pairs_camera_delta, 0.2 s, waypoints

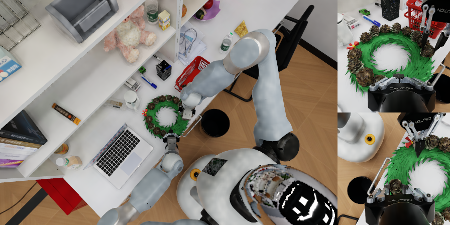R 95 26 1192, -2 34 94, -97 -22 6, 30. L 11 100 1206, -2 -46 89, 100 -3 1, 0. Camera 1227, 0 -27 -96

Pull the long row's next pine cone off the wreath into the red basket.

R: position x=-1 y=-6 z=-20 rotation rx=-0.2 ry=-0.1 rz=+0.2 grip=-12 | L: position x=+1 y=+7 z=+6 rotation rx=-1.3 ry=+0.2 rz=+0.0
